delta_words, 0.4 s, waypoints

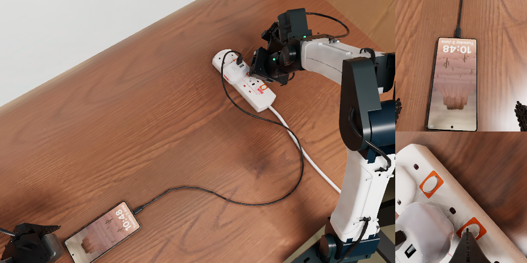R 152 743 484, -42 85 31, 89 45 -5, 0. L -258 668 27, 58 70 42, 60 -1 -80, 99. Camera 781, 0 92 39, 100 0 0

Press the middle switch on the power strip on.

R right 1 down 1 near 3 tipnear 1 L right 0 tipaway 0 open 1
